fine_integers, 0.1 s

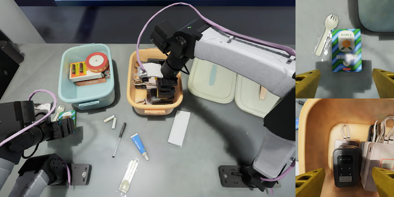R 302 -16 151, 1 30 -95, 99 11 5, 72. L 160 372 74, 47 10 -88, 21 -98 0, 82. Camera -8 23 608, 49 1 -87, 1 -100 0
30222,-1555,15079,-19384,-21922,-3569,7225,16003,37242,7430,-29737,-3211,-7643,8175

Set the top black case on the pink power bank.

29943,-1573,12001,-19433,-21908,-3693,7142,15989,37227,7433,-29735,-3212,-7645,8088
